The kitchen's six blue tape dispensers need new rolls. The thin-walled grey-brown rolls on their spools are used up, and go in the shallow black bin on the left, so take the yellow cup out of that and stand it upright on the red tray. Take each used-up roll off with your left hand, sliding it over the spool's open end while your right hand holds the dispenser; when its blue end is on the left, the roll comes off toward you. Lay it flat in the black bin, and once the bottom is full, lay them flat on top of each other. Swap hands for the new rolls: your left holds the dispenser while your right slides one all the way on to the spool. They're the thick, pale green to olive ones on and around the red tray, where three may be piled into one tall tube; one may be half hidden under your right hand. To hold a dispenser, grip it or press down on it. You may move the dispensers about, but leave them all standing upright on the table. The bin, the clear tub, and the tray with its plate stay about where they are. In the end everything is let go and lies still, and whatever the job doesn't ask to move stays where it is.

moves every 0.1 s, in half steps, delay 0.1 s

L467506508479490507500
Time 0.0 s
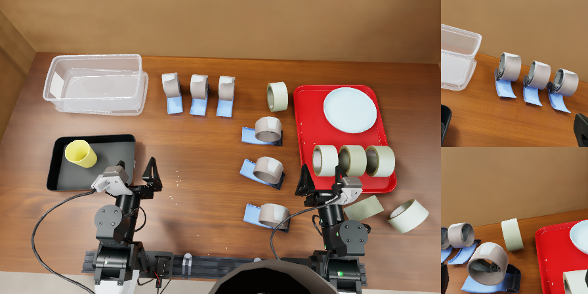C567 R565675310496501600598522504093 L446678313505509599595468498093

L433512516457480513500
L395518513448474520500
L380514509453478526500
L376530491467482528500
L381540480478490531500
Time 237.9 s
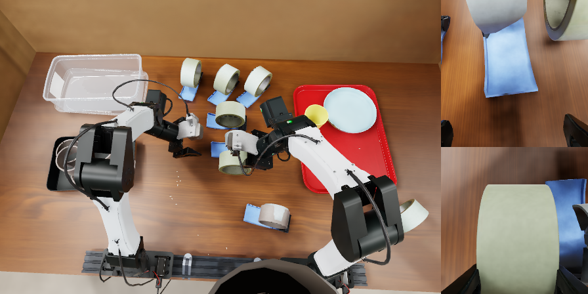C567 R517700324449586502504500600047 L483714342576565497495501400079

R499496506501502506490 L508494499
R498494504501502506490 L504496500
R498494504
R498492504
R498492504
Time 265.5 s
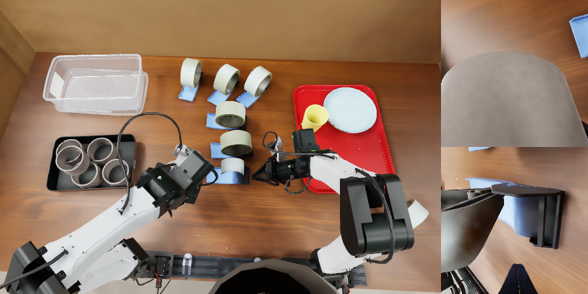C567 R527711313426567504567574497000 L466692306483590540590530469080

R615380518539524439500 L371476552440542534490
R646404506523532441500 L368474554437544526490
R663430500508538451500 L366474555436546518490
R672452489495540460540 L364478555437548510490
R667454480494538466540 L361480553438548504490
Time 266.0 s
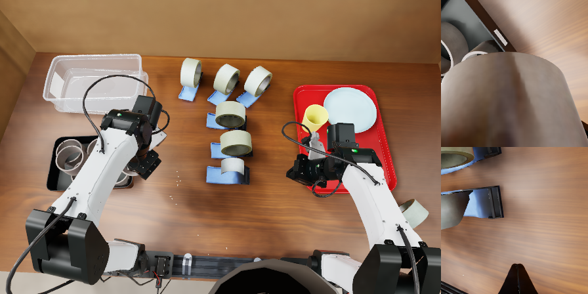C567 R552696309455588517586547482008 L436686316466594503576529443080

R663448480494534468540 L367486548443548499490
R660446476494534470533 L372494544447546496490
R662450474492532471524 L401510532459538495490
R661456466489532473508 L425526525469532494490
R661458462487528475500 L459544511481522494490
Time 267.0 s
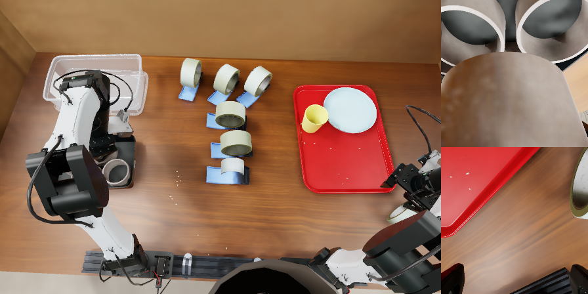C567 R618685292492600503570508429072 L408691327464591478556502417080

R618476459496516482500 L497520492494498499490
R595486466498512486500 L495518493494498499490
R558504481501506490500 L495518495494498499490
R535518492503502492500 L495516495494498499490
R516518498505500493500 L495514495
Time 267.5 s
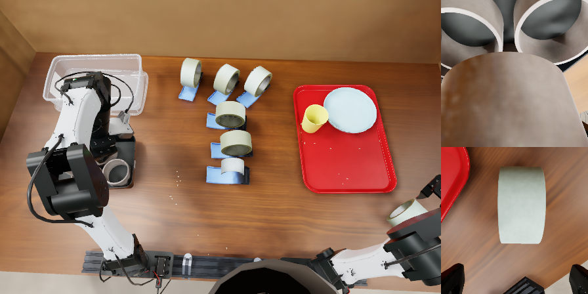C567 R637686285500600497563498422072 L408692326464590477555501417080

R498520496 L495510495
R496510497 L498504496
R498498498506500499500
R500492498506500499500
R500492500506500499500
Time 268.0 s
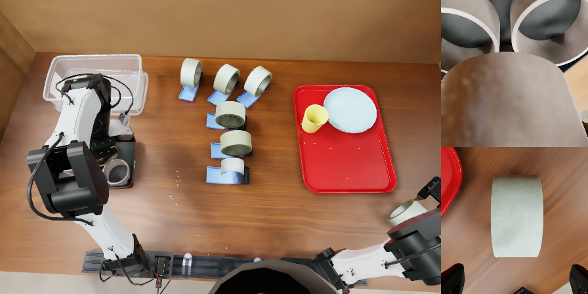C567 R638690284501600497563497422072 L408694326465590475556499417080

R500490500506500499500
R500492500506500499500
R500492500506502499500
R500492500506502499500
R498492502506500499500
R498492504
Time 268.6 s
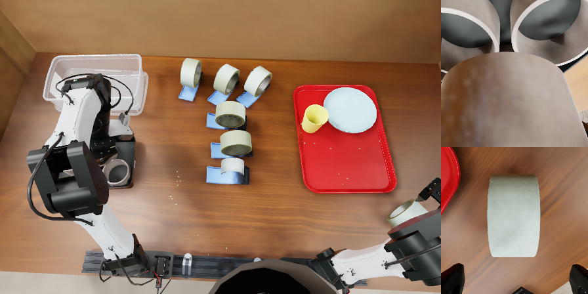C567 R638691284500600497563498422072 L408694326465590475556499417080

R498490504
R500492502
R500494502
hold
hold
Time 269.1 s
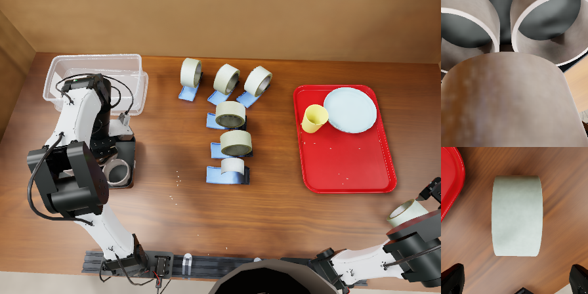C567 R638690284501600499563499423072 L408694326465590475556499417080

hold
R500524498 L498520502
R500548498 L496540502
R493556495 L498548500
R491550495 L500544496
R496544497 L500538498
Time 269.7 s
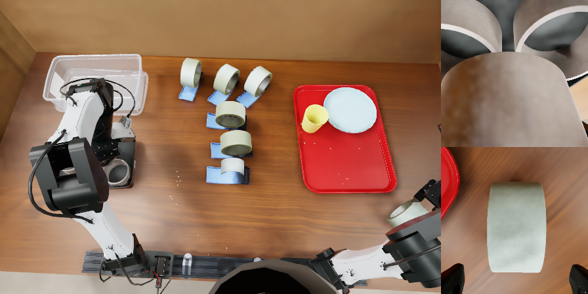C567 R639696284503600500563499423072 L407700326465590475556499417080

R496544497 L500536498
R496540497 L500528498
R493536495497500506500 L500520498
R496528497497500506500 L498510500
R494524497497500506500 L498504500
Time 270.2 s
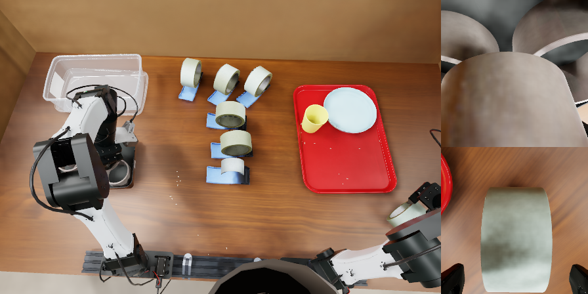C567 R639701284504600501563498423072 L407707326465590475556499417080

R496522497497500506500
R494520497495500507500
R496520497497500506500
R496520497497500506500
R496518497497500504500
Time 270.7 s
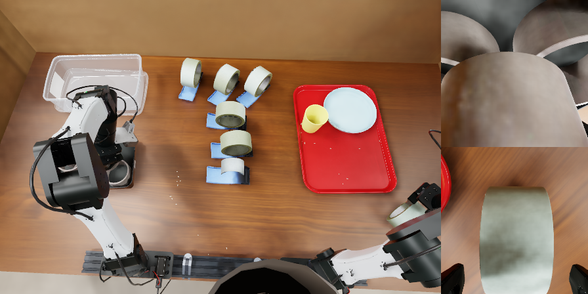C567 R639702284503600501563499423072 L407707326465590475556499417080

R498512498
R500504498
R500502500
hold
hold
R500500500498500500460 L500500500500502500514
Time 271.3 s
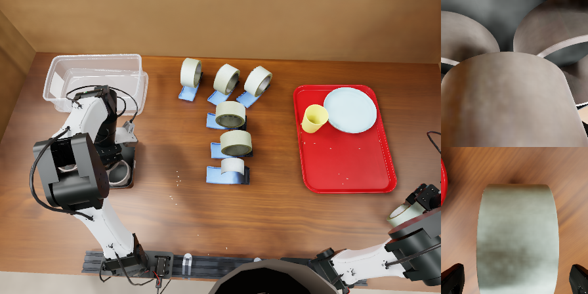C567 R638703284502600500563499423072 L407707326465590475556499417080

R500500500498500500460 L500500500500502500514
R500500500498500500460 L500500500500500500512
R500500500500500500460
R500500500500500500460
R500500500500500500460
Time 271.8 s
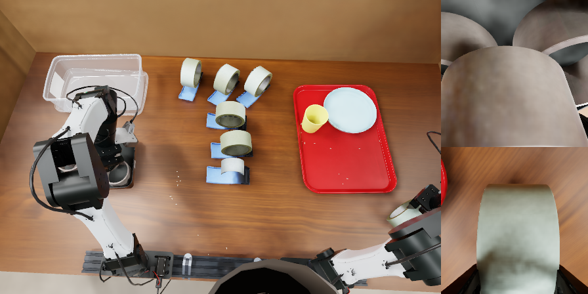C567 R638703284501600500563499423048 L407707326465590475556499417092

R500468500 L500470500
R500438500 L500440500
R502416504502498498490 L499420506
R512408513505496491490 L496408519510500503500
R476418517505480491490 L500404518514500500500
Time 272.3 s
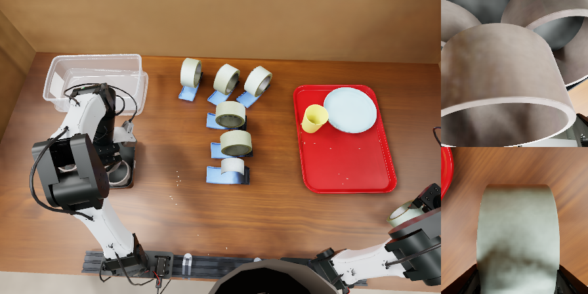C567 R636698283496600497563500423048 L407702324466589470556494417092

R444428521505464493490 L504402518516502498500
R392440527508438499490 L530422514516508486500
R354454524507422505490 L556442511517514474500
R329472519509410511490 L601472506520524449500
R327480521514406514490 L640492505522534431500
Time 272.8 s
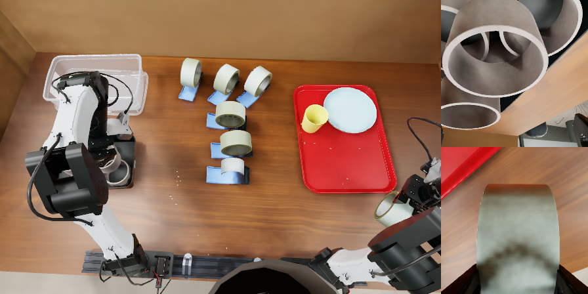C567 R618689286494600495584502446048 L410690324470592474553493416092

R329482519519404520490 L673514497524544414486
R329484517521404524490 L691528495524548402486
R331486515525404527490 L694532488524550398493
R330486513528404531490 L694528488526550398500
R332484508530406533490 L692522487530548398500
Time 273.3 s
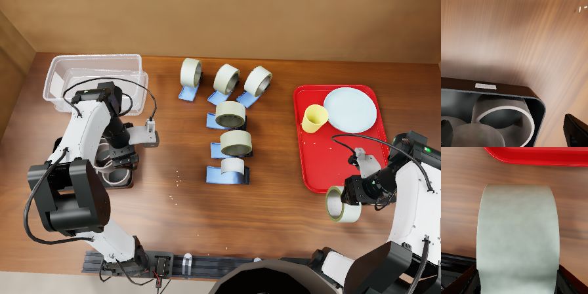C567 R584688290485599496598516510048 L437698323513598487525485404079

R333484504531406537490 L688514485534546397500
R337482504531408539490 L675510483532540397500
R339482503533408540490 L663506480530534398500
R339482503535410540490 L629504482519518405500
R339480498535410540490 L598508478504506415500
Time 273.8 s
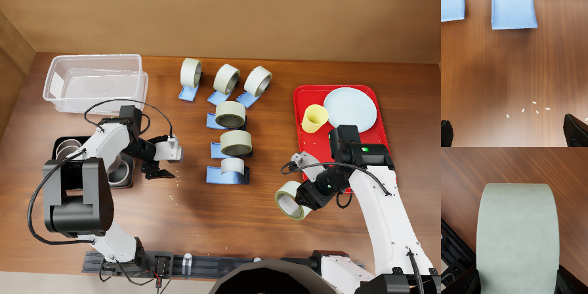C567 R553688293469595496567525570048 L465710321561579496495499400079

R340480497535414540490 L576504483496500436500
R342482497535416538490 L567496490494498454500
R360494505534430532490 L556488495496498470500
R377500513535442526490 L549488492494500481500
R418516518528466517490 L535488492492500487500
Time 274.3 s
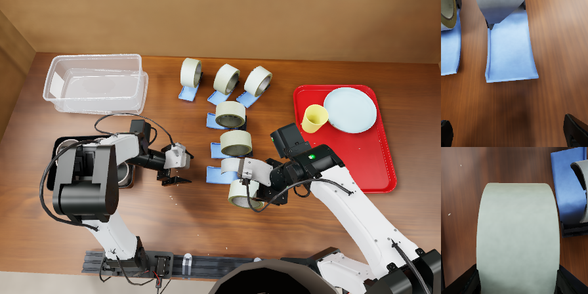C567 R522687298453588499514508599048 L476716320580560497494503400079

R452534518519486508490 L525486493493498489500
R485552510506496503490 L519486494495498489500
R500562502500500502490 L519486494495500489500
R503548496 L520484496497502488500
R502528496 L518482496499502488500
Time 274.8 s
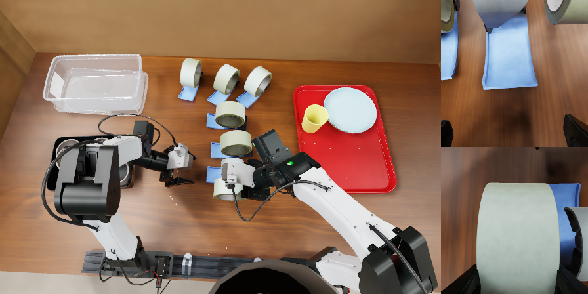C567 R514698302450586504504498600048 L478716319581559497495501400079

R498506500 L514484498499500490500
R498496502 L510488499499500492500
R498494502 L506492499
R498492502 L502496500
R498492502
